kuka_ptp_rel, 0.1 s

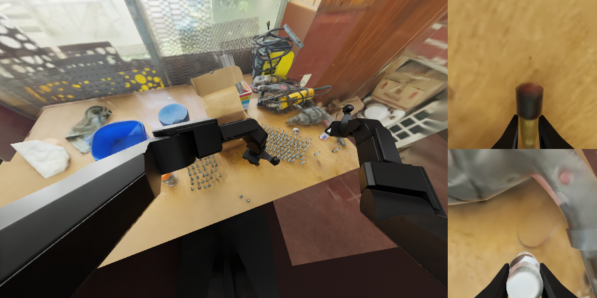R joints -24 33 -8 -56 -25 16 55, 618 -525 59, 53 -8 -85, -14 -99 1, 26. L joints 51 6 -81 53 26 -62 -56, 472 -118 13, -7 -9 -99, -81 59 1, 17. Torso joints 60. Base. Camera 217 26 568, 50 -1 -87, -1 -100 1

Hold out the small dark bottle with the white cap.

R: PTP_REL {A1 0.01, A2 0.08, A3 -0.14, A4 -0.95, A5 -0.07, A6 -0.15, A7 1.66}
R: GRIP(0.0)
L: PTP_REL {A1 -0.07, A2 -0.38, A3 -0.08, A4 1.84, A5 3.03, A6 0.04, A7 -3.45}
L: GRIP(0.0)
